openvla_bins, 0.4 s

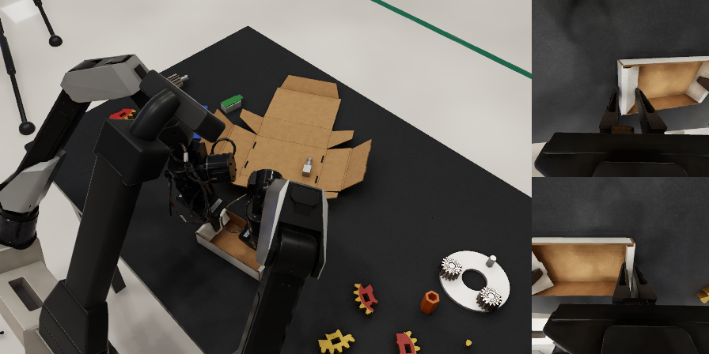R 12 175 1091, 10 56 82, 82 42 -39, 9. L -120 99 1142, 23 63 74, 79 32 -52, 24. Camera 964, 0 -65 -76

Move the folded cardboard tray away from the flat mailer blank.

128 128 128 128 128 128 0 129 127 128 128 129 126 61
